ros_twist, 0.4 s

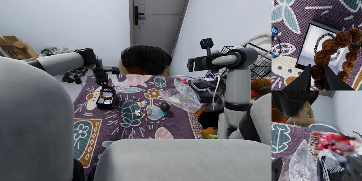R 551 -282 265, 82 -7 -57, 2 -99 16, 89. L 503 250 139, 2 -12 -99, -96 -27 1, 17. Base. Camera 65 58 551, 70 1 -72, 1 -100 0

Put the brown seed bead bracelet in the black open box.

right_twist: {linear: {x: 0.000, y: 0.000, z: 0.000}, angular: {x: 0.00, y: 0.00, z: 0.00}}
right_gripper: {position: 0.089}
left_twist: {linear: {x: -0.004, y: 0.025, z: -0.094}, angular: {x: 0.01, y: 0.03, z: 0.03}}
left_gripper: {position: 0.010}
cmd_vel: {linear: {x: 0.000, y: 0.000}, angular: {z: 0.000}}
